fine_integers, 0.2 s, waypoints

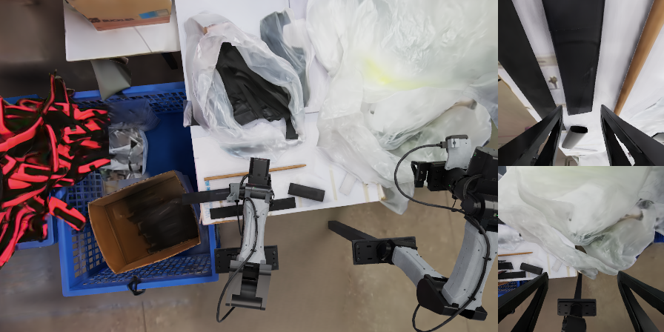R 274 -268 1062, 43 3 -90, 1 -100 -3, 98. L 228 160 792, 2 -17 -98, 100 3 2, 53. Camera 258 215 2019, 4 -1 -100, -6 -100 1
27388,-26791,106238,-30343,-8,-6782,9816,22805,15988,79243,20968,21469,-1616,5290

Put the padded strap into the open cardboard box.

27397,-26791,106252,-30340,-6,-6794,9820,22497,16295,77886,21177,21595,-1947,5272
